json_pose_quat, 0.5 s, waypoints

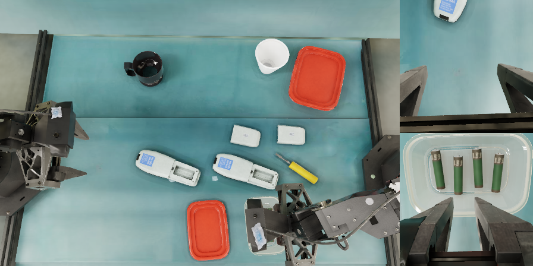R -113 -158 57, -2 19 -98, 100 9 0, 19. L 10 240 157, 2 -46 -89, -100 -4 0, 66. Camera -144 7 835, 29 1 -96, 2 -100 0
{"right": {"position": [-0.113, -0.158, 0.057], "rotation": [0.072, -0.673, -0.734, -0.066], "gripper": 0.019}, "left": {"position": [0.010, 0.240, 0.157], "rotation": [0.167, 0.701, -0.672, 0.171], "gripper": 0.066}}

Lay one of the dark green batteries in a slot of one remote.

{"right": {"position": [-0.120, -0.151, 0.033], "rotation": [0.094, -0.683, -0.719, -0.085], "gripper": 0.020}, "left": {"position": [0.010, 0.241, 0.157], "rotation": [0.167, 0.701, -0.672, 0.172], "gripper": 0.067}}
